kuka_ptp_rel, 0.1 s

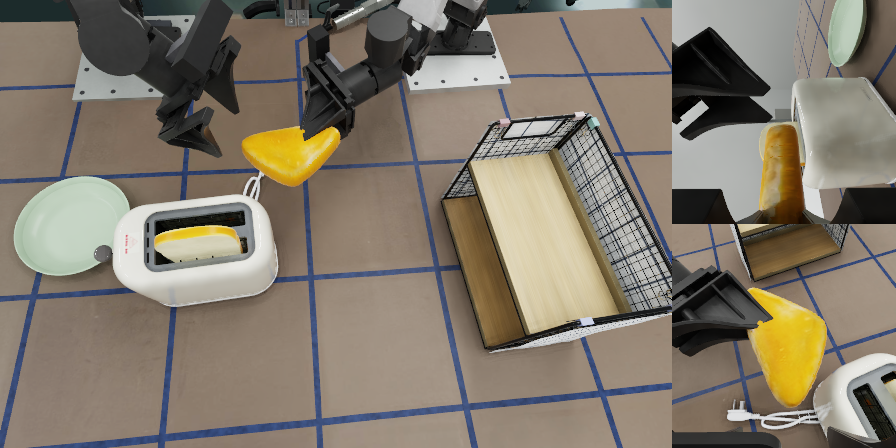R joints 24 121 126 -65 -34 -40, 413 -117 235, 16 68 -72, 96 -28 -5, 74. L joints -40 110 61 44 19 91, 426 3 216, 51 -86 -9, -7 6 -100, 27. Camera 778 -5 702, -41 8 -91, 6 100 6

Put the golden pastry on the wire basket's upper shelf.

R: PTP_REL {A1 -0.54, A2 -0.39, A3 -0.27, A4 -0.55, A5 -0.31, A6 -0.50}
L: PTP_REL {A1 0.06, A2 -1.23, A3 0.01, A4 -1.20, A5 -2.13, A6 -0.23}
L: GRIP(24.6)
